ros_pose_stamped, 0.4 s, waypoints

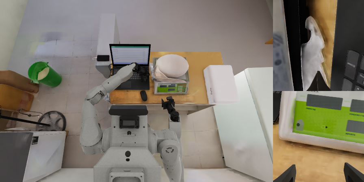R 346 -303 158, 82 18 -55, 22 -98 0, 63. L 604 -158 135, 0 -70 -71, -1 71 -70, 0. Camera 46 -36 1338, 30 0 -95, 1 -100 0
right_pose: {position: {x: 0.3465, y: -0.3030, z: 0.1576}, orientation: {x: -0.874, y: -0.097, z: -0.474, w: 0.050}}
right_gripper: {position: 0.0627}
left_pose: {position: {x: 0.6035, y: -0.1580, z: 0.1350}, orientation: {x: 0.003, y: -0.926, z: 0.378, w: 0.001}}
left_gripper: {position: 0.0000}

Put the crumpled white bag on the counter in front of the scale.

right_pose: {position: {x: 0.3466, y: -0.3065, z: 0.1578}, orientation: {x: -0.874, y: -0.093, z: -0.475, w: 0.050}}
right_gripper: {position: 0.0625}
left_pose: {position: {x: 0.6085, y: -0.1836, z: 0.1206}, orientation: {x: 0.004, y: -0.930, z: 0.368, w: 0.001}}
